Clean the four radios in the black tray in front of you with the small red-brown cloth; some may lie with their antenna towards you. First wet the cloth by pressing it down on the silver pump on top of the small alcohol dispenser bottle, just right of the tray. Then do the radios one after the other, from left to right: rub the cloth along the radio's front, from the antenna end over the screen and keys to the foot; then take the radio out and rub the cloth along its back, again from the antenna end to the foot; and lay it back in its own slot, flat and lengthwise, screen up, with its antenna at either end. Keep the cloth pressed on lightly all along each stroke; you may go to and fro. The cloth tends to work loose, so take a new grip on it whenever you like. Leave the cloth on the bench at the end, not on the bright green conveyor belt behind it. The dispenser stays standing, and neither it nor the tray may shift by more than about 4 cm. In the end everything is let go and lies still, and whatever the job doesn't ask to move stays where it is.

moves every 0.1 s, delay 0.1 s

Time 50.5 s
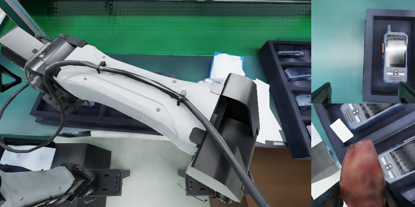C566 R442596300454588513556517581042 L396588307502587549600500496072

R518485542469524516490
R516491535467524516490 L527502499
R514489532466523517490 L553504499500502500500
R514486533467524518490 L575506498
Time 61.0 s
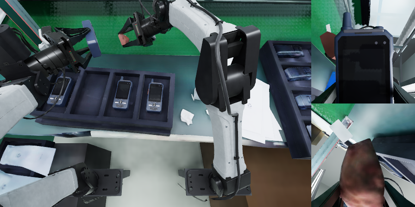C566 R470598355411546498532558425042 L455580337564516575498403522054

R496476499505499503490 L508494498495502493490
R495476499505499503490 L508494498498502496490
R495476498505499503490 L508494498499502498490
R496476498504499502490 L508494498
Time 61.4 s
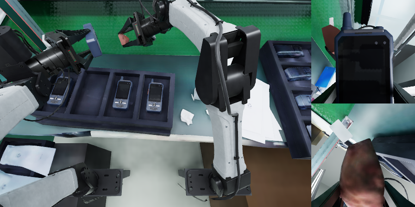C566 R470598355411546498531558425042 L455580337564516575492404527054

R496477497504499502490 L507494498
R496477498504499502490 L507494499
R496476498504499502490 L507493499
R496476498504499502490 L507493499
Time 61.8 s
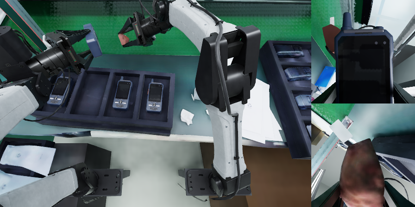C566 R470598355411546498532558425042 L455580336564516575492404527054

R496476498505499502490 L507493499
R496476499505499503490 L507493499
R496477499505499503490 L507493499
R496477499505499503490 L506493499
